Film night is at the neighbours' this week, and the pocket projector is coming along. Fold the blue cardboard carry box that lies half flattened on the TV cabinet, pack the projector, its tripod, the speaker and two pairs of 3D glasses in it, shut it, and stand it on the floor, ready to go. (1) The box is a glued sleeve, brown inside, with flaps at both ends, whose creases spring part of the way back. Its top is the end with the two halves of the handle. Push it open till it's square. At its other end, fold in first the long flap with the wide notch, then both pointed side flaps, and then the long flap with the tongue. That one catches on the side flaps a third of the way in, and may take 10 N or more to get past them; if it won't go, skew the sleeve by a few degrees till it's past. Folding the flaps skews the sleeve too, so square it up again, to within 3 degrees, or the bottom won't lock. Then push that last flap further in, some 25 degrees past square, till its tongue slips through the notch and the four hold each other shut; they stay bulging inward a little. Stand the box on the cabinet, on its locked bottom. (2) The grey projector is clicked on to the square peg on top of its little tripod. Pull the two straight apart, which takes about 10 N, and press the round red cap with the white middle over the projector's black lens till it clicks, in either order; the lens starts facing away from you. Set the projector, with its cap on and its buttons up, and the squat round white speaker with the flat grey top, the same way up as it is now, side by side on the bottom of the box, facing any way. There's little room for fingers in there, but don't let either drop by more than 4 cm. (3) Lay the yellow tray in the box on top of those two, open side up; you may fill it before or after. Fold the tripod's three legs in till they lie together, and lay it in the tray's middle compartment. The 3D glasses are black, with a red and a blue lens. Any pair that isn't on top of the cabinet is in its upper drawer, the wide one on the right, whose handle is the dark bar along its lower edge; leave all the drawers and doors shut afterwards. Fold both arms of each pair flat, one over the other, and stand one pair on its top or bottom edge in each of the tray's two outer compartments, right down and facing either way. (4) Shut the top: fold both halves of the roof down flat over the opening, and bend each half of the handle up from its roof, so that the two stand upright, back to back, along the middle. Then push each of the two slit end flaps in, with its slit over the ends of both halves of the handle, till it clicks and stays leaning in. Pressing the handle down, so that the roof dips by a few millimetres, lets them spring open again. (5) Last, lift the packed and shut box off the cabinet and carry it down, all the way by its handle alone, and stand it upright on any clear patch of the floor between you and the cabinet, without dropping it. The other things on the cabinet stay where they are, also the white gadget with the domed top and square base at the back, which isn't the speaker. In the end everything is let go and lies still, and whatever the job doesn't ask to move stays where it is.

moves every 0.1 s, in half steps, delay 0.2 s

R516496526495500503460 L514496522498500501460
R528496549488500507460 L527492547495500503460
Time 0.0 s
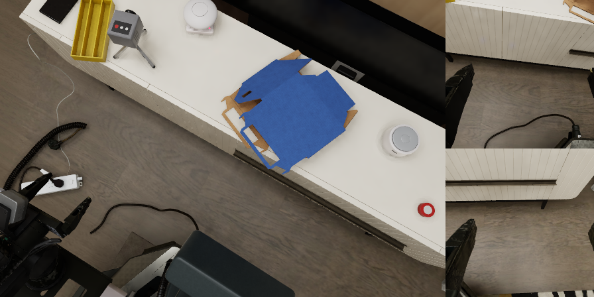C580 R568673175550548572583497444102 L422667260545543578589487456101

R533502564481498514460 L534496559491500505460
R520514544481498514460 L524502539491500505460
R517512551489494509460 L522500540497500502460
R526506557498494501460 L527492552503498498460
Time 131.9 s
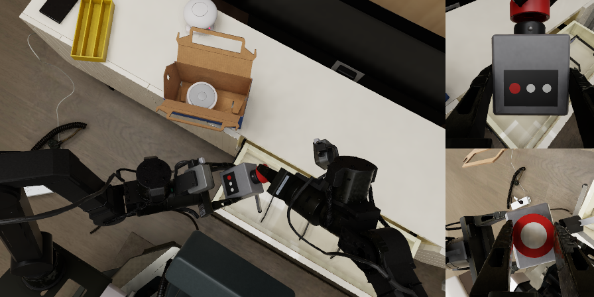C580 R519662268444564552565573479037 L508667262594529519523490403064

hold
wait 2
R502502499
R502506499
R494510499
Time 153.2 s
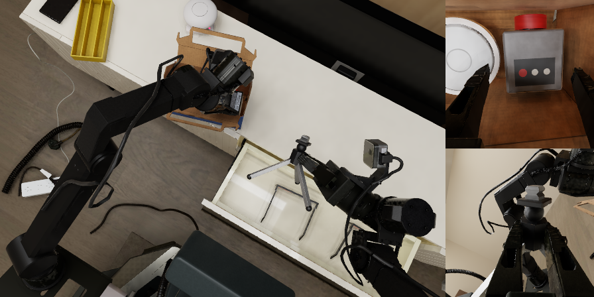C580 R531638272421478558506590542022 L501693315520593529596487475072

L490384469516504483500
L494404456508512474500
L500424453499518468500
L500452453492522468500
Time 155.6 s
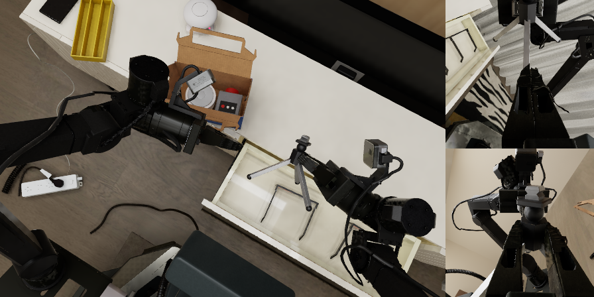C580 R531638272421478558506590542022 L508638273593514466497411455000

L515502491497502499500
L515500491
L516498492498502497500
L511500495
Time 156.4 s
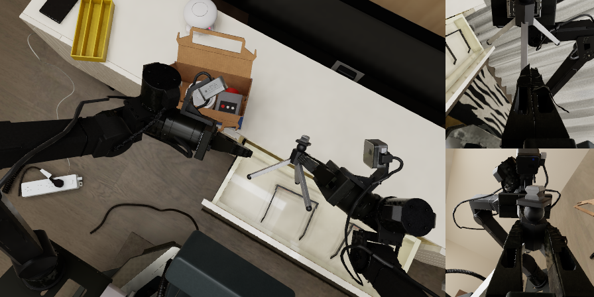C580 R531638272421478558506590542022 L512638270593511464494410457000

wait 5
L510510489501498497500
L516518481501494494500
L519528470
L518532465499498498500
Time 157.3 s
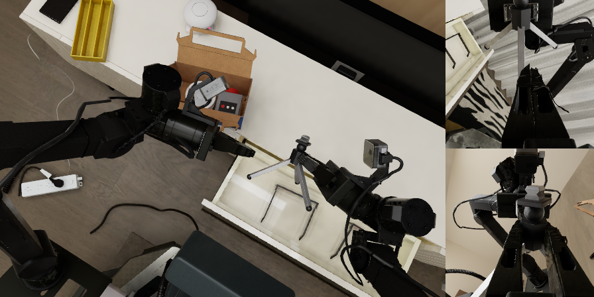C580 R531638272421478558506590542022 L513637270593510465493410456000

L520524467
L521520466
L525516468
L528516469
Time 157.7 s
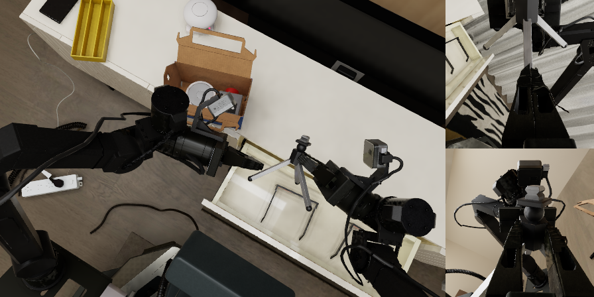C580 R531638272421478558506590542022 L518642264595507469492411455000

L528514476
L528512480
L517508490
L507506493
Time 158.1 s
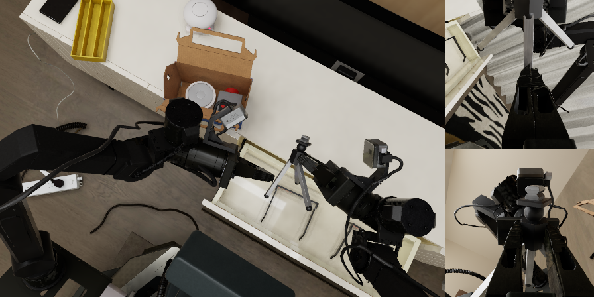C580 R531638272421478558506590542022 L523643260594507468492411456000

L501502502501492497540
L500498504500484493540
L499502503498480492540
L497504502498482492540
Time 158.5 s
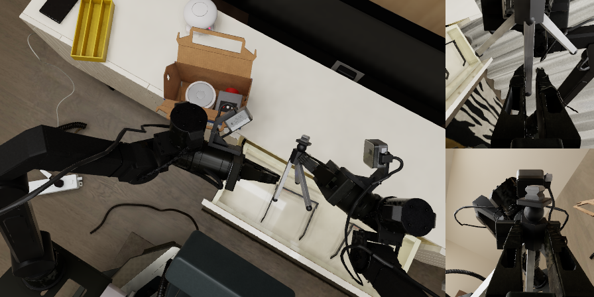C580 R531638272421478558506590542022 L525643260596505472492411455020

L497504502498482492540
L497504502498482492540
L497504499498482492527
L498504501498482492513
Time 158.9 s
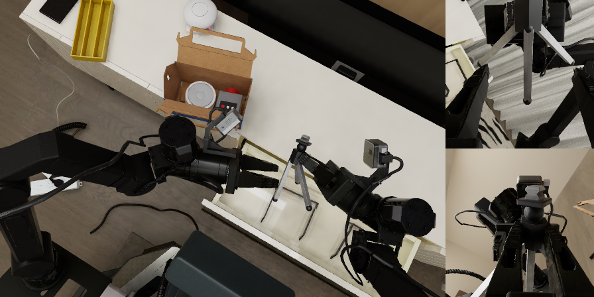C580 R531638272421478558506590542022 L525642262599498485492411455080

L512502504499480491500
L525498510499478491500
L537500503498484492500
L541498498499490494500
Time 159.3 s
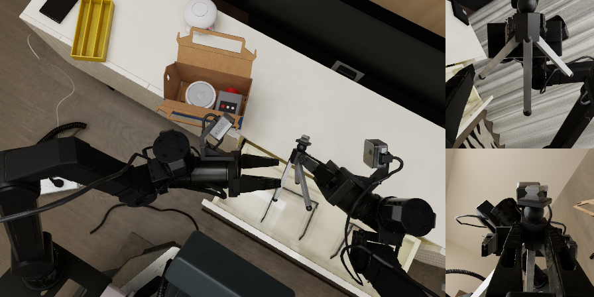C580 R531638272421478558506590542022 L526642263600492500493411455100

L542498495500494496500
L539498495
L526498496
L511500498500498500490
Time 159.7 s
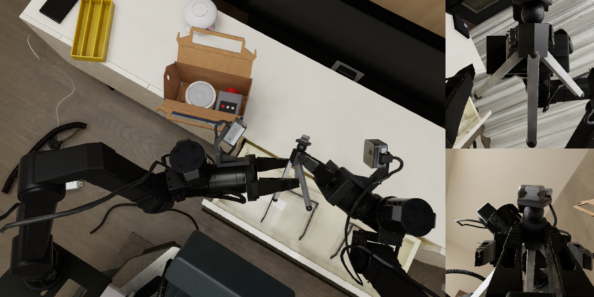C580 R531638272421478558506590542022 L534642263599488507493411456100

L501500502501498502490
L500502500501500502493
hold
hold
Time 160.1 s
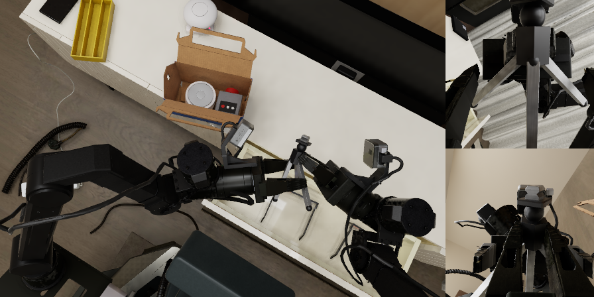C580 R531638272421478558506590542022 L536641263599488508493410456091

hold
L495502496500500500492
L489506490500500500492
L484508486500500500483
L484510486500500500486
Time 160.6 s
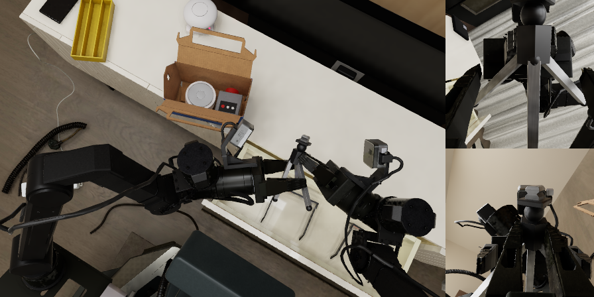C580 R531638272421478558506590542022 L536642263599488508493411456085

L489506490500500500492
L490506492501502502484
L488508491499502503485
L484506493499500503474
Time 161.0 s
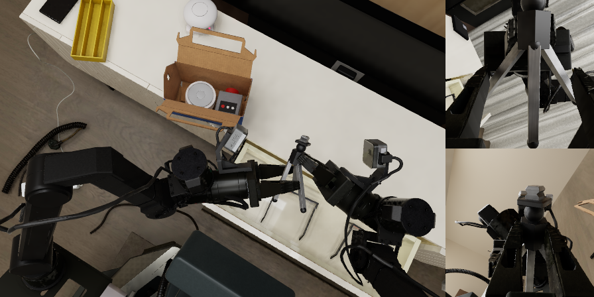C580 R530638272421478557505590542022 L534642261599487509492411455071

L485506495498500501481
L491504496500500500460
L496502498500500500467
L497502499500502500479
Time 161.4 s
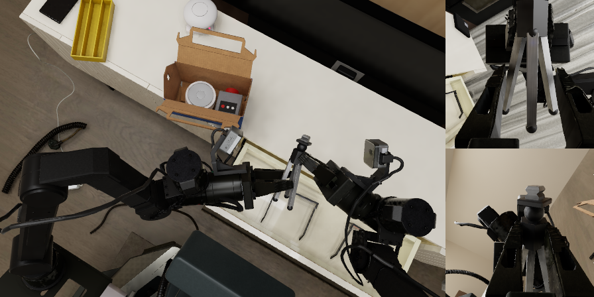C580 R531638273422478558506590542022 L531643260599488509493411455037

L497502499500502500487
L499502498500502500487
L499502498500502500487
hold
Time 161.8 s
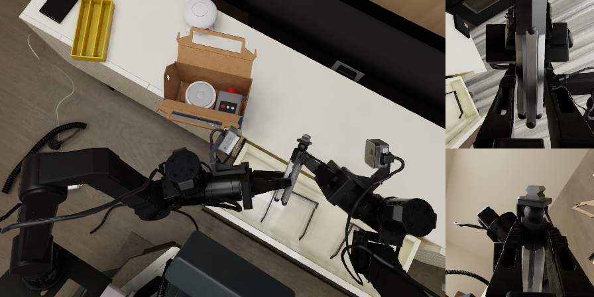C580 R531638273422478558506590543022 L531643260599488509493411455024

hold
hold
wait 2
R500500500500500500517
R500500500500500500517
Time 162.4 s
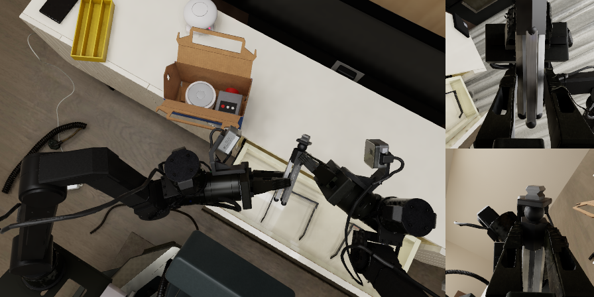C580 R531638273422478558506590543022 L531643260599488508492411455024

R503500501502502499513 L501500502
R507502503
R528508488500504488500
R546516472501506478500 L501500502
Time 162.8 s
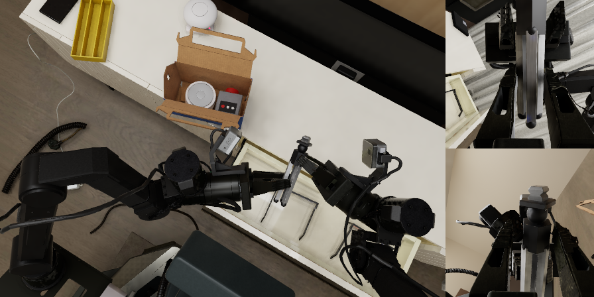C580 R530638272421477557505590543038 L531643260599488507492411455024

R559522466498510471500
R557524467501510467500
R541524475498508471500 L481502523498496508490
R531522486498508473500 L459502544496494517490
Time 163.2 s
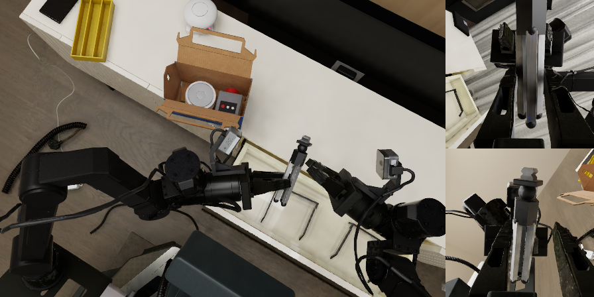C580 R536643268420489559521587544038 L531643260599488507493411455024

R523522491499508475500 L443498561495490519490
R516514495499506484500 L459488544498492508490
R515516493501506486500 L460498538497494511490
R516524495501506478500 L453510543495494519490
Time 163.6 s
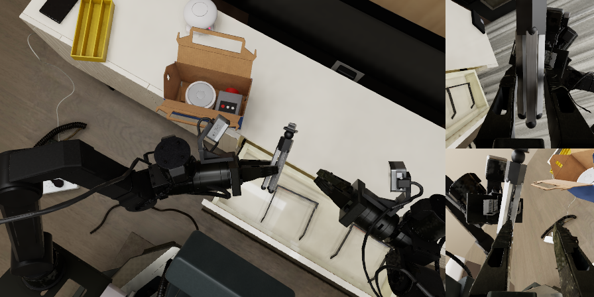C580 R541648264422503562538582543038 L524644267599498511503409458024

R518532491499508475500 L440508556495492522490
R513518494499506484500 L459492540499494510490
R513518494501504486500 L459496540500494512490
R515528493501504478500 L453506543496496517490
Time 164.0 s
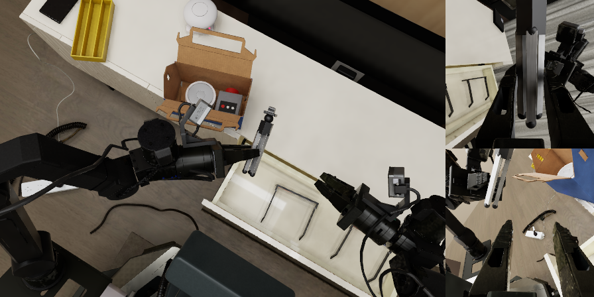C580 R543652263425513565550576542038 L516646275598510515515409461024

R516536492499506475500 L442506559496492521490
R511522495499504484500 L462492545499492510490
R512522493502502485500 L462494542500494512490
R514532492501502478500 L453506543498496515490
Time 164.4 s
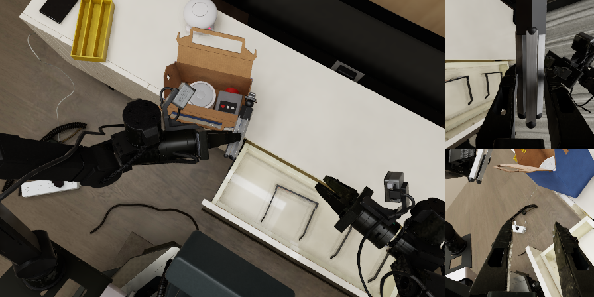C580 R545657262429522567561568541038 L507649283596522517527411464024

R517542490499502475500 L441506557500492519490
R510526494499500484500 L461496540502494511490
R510528494501500486500 L463498539501494513490
R515538493501498478500 L455508544501496516490
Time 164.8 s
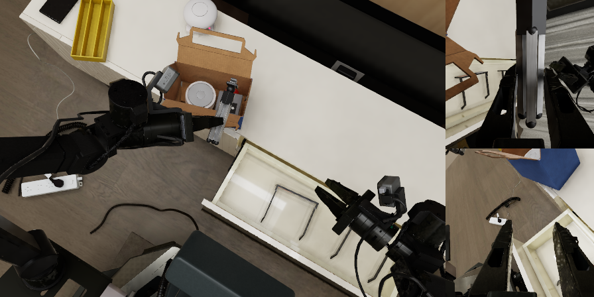C580 R547662261433531568570558542038 L499651291592533520538413468024

R515548491499498475500 L441510557501494521490
R510534494498500485500 L461502540501494513490
R509536495499496487500 L463502539501494513490
R512546493499494479500 L455506542501496516490
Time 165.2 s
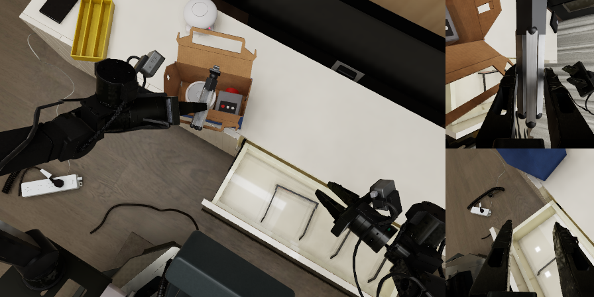C580 R549668260437539568576547544038 L491654298587544521548418470024

R515556493498494478500 L443512556501494521490
R510540494497496488500 L463506539502496511490
R510542494497494488489 L463512539501494513490
R512548493499492479489 L452518541499496517490
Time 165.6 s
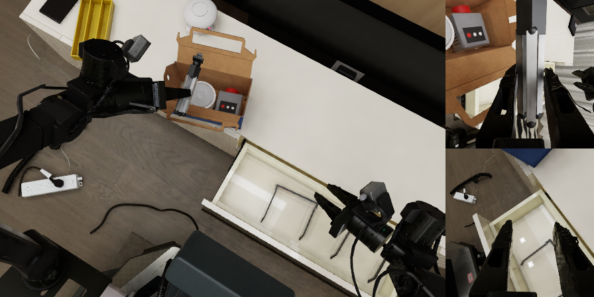C580 R551674259440545566580537548038 L483655305582552523557423471024

R512556493498490478493 L444522553499494522490
R509540495497494488500 L462514537501496513490
R509542495497494488500 L464512536501496513490
R511548495498490482500 L454518540501498516490
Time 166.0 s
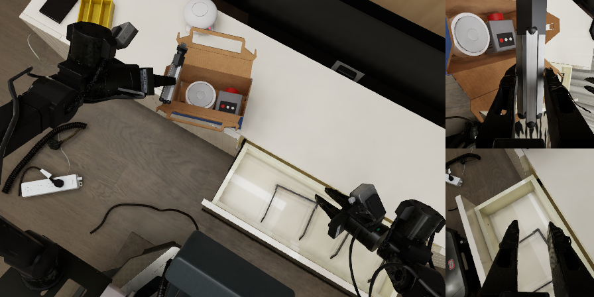C580 R552681258442552562580526553028 L474659313575562525567430473024

R513554494498488478500 L444520553501494521490
R509542495496492486500 L463516535499496514490
R507540496497492488500 L463516535501496513490
R509546495498490482500 L454520540503496517490
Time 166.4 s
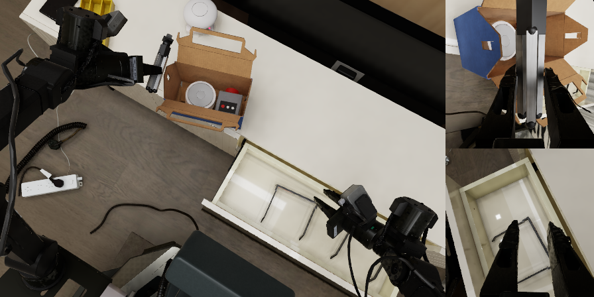C580 R554689257444559558579516559027 L465663320567569527574438475024

R512556493499488479500 L443524552503494520490
R506542494497492488500 L462520533499496514490
R506542494497492488500 L463518535501496513490
R507548493499488484500 L454520540503498517490
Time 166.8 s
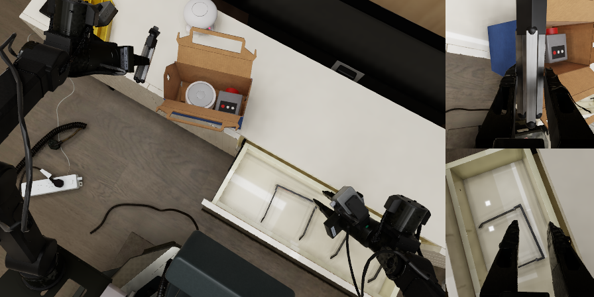C580 R556696256448565555576507564027 L457667327558576529581447476024

R509556492498484482500 L444524551504496521490
R506542494497490488500 L462520533499496514490
R507544496498490489500 L463520532501496513490
R507548496501486486500 L453522538503498517490
